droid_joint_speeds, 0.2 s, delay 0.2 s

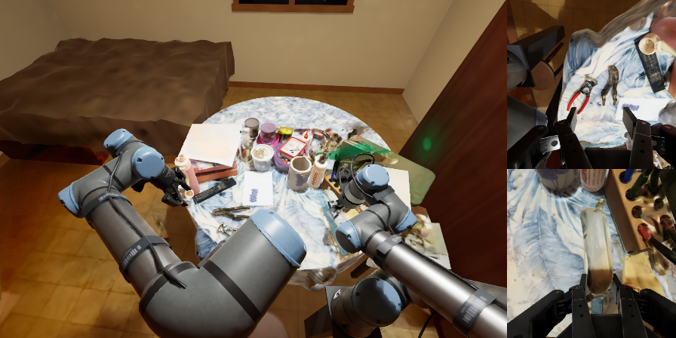R joints -60 -60 -143 -55 84 18, 336 -259 135, 22 1 -98, 19 -98 4, 35. L joints -40 -68 -118 -102 76 -41, 315 332 245, 1 -38 -92, 100 4 0, 63. Camera -125 64 937, 64 3 -77, 3 -100 -2

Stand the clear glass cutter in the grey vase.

[0.02, -0.44, 0.77, -0.67, 0.08, -0.53, 1.00, 0.20, -0.04, 0.28, -0.29, 0.06, 0.20, 0.28]
